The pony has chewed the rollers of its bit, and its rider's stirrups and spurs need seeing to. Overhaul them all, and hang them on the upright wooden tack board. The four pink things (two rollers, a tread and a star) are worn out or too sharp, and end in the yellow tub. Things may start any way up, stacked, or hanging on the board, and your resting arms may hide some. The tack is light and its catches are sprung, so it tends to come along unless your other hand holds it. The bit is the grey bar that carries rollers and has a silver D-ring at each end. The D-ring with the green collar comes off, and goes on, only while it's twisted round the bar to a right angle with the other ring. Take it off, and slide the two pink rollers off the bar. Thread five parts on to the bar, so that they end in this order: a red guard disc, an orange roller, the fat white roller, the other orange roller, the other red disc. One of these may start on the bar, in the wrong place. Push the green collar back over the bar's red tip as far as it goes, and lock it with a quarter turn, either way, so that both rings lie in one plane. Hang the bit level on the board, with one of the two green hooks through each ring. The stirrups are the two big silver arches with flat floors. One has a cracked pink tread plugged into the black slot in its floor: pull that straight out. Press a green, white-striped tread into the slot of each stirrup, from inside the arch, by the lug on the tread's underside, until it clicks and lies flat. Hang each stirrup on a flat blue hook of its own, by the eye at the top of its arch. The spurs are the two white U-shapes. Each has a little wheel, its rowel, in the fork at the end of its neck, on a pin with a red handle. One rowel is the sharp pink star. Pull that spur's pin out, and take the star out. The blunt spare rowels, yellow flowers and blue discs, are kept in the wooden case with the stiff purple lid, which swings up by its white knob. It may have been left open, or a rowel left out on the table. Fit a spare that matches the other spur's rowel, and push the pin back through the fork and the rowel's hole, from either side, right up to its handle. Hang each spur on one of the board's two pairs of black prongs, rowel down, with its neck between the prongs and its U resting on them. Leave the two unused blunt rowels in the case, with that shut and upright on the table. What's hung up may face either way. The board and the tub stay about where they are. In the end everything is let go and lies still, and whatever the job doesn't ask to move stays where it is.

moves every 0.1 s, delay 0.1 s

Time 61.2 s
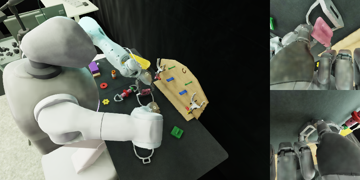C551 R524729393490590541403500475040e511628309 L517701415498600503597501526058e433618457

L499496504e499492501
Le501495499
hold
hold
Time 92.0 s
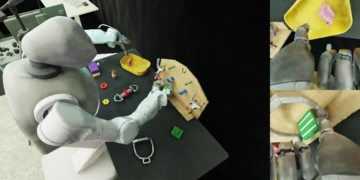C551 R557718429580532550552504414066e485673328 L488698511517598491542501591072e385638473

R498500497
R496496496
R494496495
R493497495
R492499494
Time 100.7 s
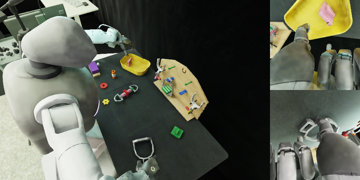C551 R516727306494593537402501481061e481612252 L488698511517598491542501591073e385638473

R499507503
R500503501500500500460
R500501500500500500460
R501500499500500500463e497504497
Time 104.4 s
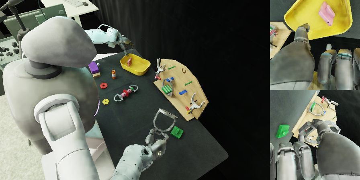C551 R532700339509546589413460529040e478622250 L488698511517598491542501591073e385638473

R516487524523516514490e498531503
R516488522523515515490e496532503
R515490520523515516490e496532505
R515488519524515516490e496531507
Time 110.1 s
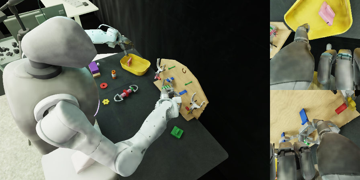C551 R567694397584523549551499414040e487672296 L488698511517598491542501591073e385638473

R503499502
R503499503
R503500503
R501500502499499500490
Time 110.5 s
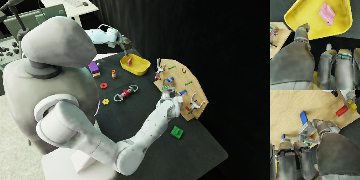C551 R569693397584523549550499414040e489671297 L488698511517598491542501591073e385638473

R501499501
R503500502
R503500502e506494500
R503499502e506494499
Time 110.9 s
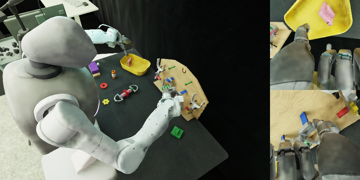C551 R570694398584523549551498414040e490670298 L488698511517598491542501591073e385638473

R504499501
R503500502
R503500503
R502500502
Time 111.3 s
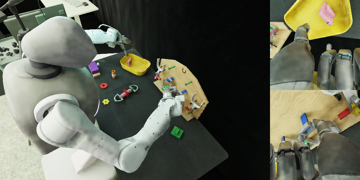C551 R571693399584523549551498414040e491669299 L488698511517598491542501591073e385638473

R501500502
R502500502
R503500502e505495500
R503500502e505494500
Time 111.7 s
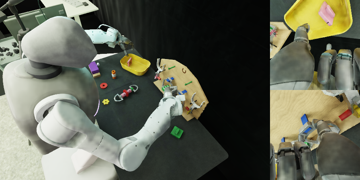C551 R572694400584523549551498414040e492668300 L488698511517598491542501591073e385638473

R504499501
R503500502
R502500502
R502501502
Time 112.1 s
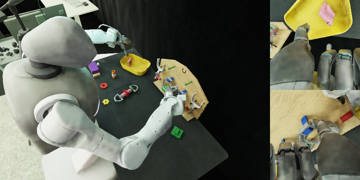C551 R574694400584523549551498414040e493667301 L488698511517598491542501591073e385638473

R502502501
R501503501
R501503502
R500502502
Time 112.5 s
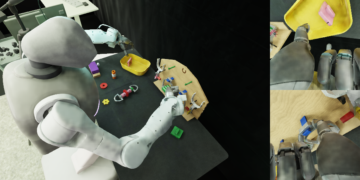C551 R575695401584523549551498414040e494666302 L488698511517598491542501591073e385638473

Re503496497
Re503495497
hold
hold
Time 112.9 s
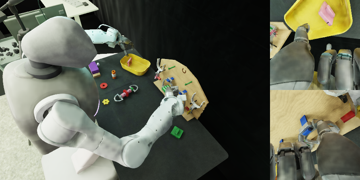C551 R574695401584523549551498414040e494666301 L488698511517598491542501591073e385638473

hold
R501500500500500500523
R501500499500500500523
R500500500500500500517
hold
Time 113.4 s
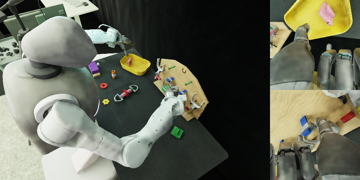C551 R575695401584523549551498414055e495665301 L488698511517598491542501591073e385638473

hold
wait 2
R497499498
R494499496
R494499496
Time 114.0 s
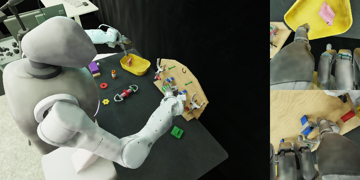C551 R574695401584523549551498414057e494666301 L488698511517598491542501591073e385638473

R495499497
R496498497
R496498497
R497498497
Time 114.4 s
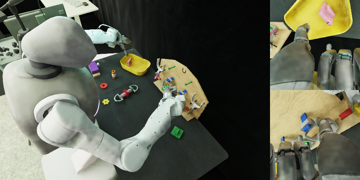C551 R571694399584523549551498414057e493666298 L488698511517598491542501591073e385638473

R497499497
R497499498
R498499498
R499499498
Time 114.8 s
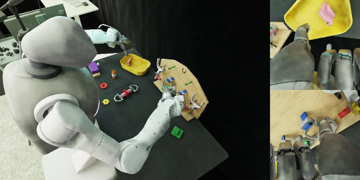C551 R570693398584523549551498414057e493666296 L488698511517598491542501591073e385638473

R495496497500500500521
R492493495500500500521
R496496496500500500510
hold
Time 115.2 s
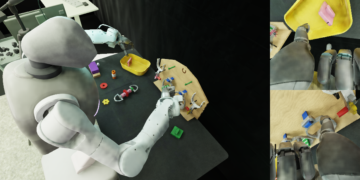C551 R568691397584523549551498414076e492666294 L488698511517598491542501591073e385638473

hold
hold
R500503495500501498500e498501496
R500509482499504494500e494501484
R499516468498506489500e489499472
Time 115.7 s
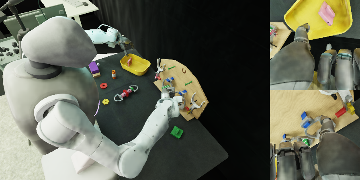C551 R568692395585521548549497413077e491666291 L488698511517598491542501591073e385638473

R493518460497504484500e485496463
R483513459497501480500e483492459
R474507464499497479500e483488460
R467503472500494482500e485485465
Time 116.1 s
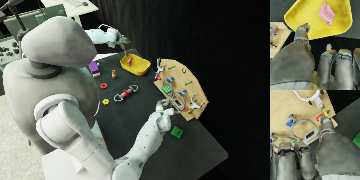C551 R563697379590498544543482412077e485664276 L488698511517598491542501591073e385638473

R468500481500493486500e489486474
R478500490500494491500e494491485
R492500496500497497500e498496494
hold
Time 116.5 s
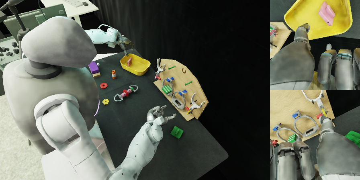C551 R552698372584483552547474415077e481659266 L488698511517598491542501591073e385638473

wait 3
R499501500e500500500
R500502501498500498500e500500501
R500502501497499497500e501500501
R500503502496499495500e502500502
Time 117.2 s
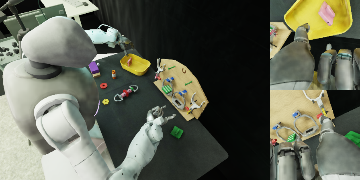C551 R552698372583482553547472416077e481659266 L488698511517598491542501591073e385638473

R500505503494498494500e503500503
R501505503493497493500e503500503
R501506503492497491500e504500504
R500506504491497490500e505499504
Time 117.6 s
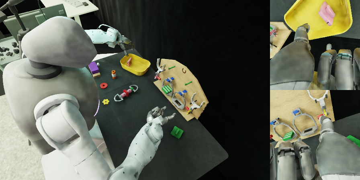C551 R552700373579479557546459421077e482659267 L488698511517598491542501591073e385638473

R501506504490496489500e505499505
R502507504489496487500e506499505
R502508505488495486500e507499506
R503506505488495484500e507498506
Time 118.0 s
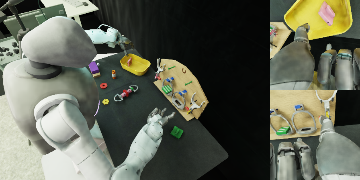C551 R552703375571475566542439432077e484658269 L488698511517598491542501591073e385638473

R503506504487495483500e507498506
R504506505487494482500e507498507
R505506505486493481500e508497507
R505504505486493480500e508496507
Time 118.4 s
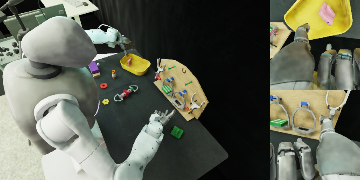C551 R554706377557473577527417451077e488657272 L488698511517598491542501591073e385638473

R505503505486493479500e508496507
R505502505485492477500e509495507
R505502505485492476500e509494508
R505501505486491476500e509494508
